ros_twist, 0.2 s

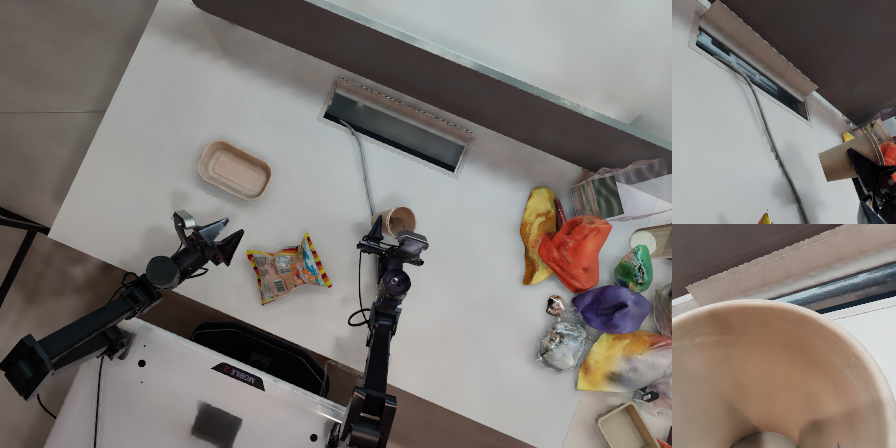R 522 -204 123, 89 29 -35, 12 -89 -44, 66. L 364 125 197, 87 -44 -22, -12 -63 77, 80. Camera 359 -126 1520, 8 3 -100, 39 -92 0

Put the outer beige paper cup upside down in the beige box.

right_twist: {linear: {x: -0.056, y: 0.167, z: 0.109}, angular: {x: 1.01, y: 0.20, z: 0.05}}
right_gripper: {position: 0.055}
left_twist: {linear: {x: 0.050, y: -0.118, z: 0.015}, angular: {x: -0.91, y: 0.12, z: -0.02}}
left_gripper: {position: 0.080}
